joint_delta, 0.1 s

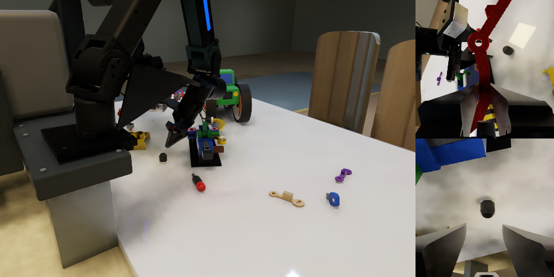R joints 23 132 63 -31 -26 -116, 242 -66 64, -35 36 -87, -70 -71 -2, 41. L joints -6 123 48 -8 62 -35, 272 67 135, -7 -87 -49, -47 47 -75, 15. Camera -146 -737 383, 56 74 -37, 79 -61 0

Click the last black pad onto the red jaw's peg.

R507512493516501508499 L500500500500500500485
